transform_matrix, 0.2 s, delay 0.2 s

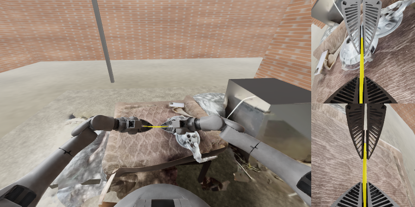R 587 -23 217, 47 71 -52, 74 -1 67, 6. L 588 59 219, 47 -70 -54, -74 2 -67, 6. Base. Camera 38 24 754, 84 0 -54, -1 -100 -1
right matrix: -0.470 0.744 0.475 0.587 0.706 -0.006 0.708 -0.023 0.529 0.668 -0.523 0.217; gripper: 0.006
left matrix: -0.479 -0.740 0.471 0.588 -0.718 0.022 -0.695 0.059 0.504 -0.672 -0.543 0.219; gripper: 0.006
base: 0.000 0.000 0.000

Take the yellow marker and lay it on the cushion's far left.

right matrix: -0.470 0.745 0.475 0.587 0.707 -0.005 0.707 -0.023 0.529 0.668 -0.524 0.217; gripper: 0.000
left matrix: -0.477 -0.741 0.473 0.589 -0.720 0.022 -0.693 0.060 0.503 -0.671 -0.544 0.219; gripper: 0.020
